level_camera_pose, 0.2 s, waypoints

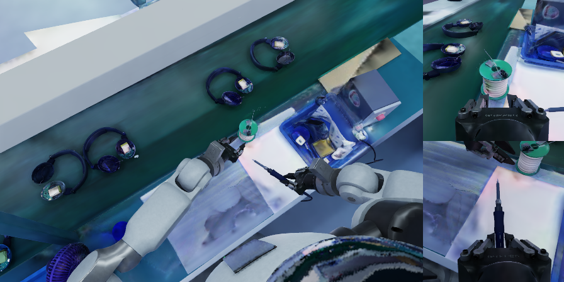R 247 975 265, -41 86 28, 57 0 82, 18. L 105 972 408, 53 58 62, 76 -1 -65, 36. Camera 1008, 0 92 39, 100 0 0
R562744316459586528557500582018 L526743352553558562576499435036

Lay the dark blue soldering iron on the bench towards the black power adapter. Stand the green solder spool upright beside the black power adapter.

R562744316458586529557500582000 L526742352553557563576501435077
